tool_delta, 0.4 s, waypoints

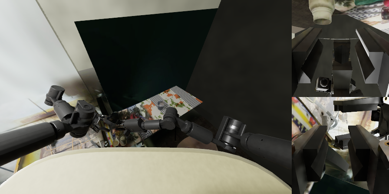R -183 575 285, -85 49 20, -48 -87 10, 20. L -231 590 292, 84 51 -18, 22 -1 98, 33. Base. Camera 719, 0 73 68, 100 0 0

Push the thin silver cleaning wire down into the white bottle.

R502497533500500500499 L500500500500500500498 B500500500
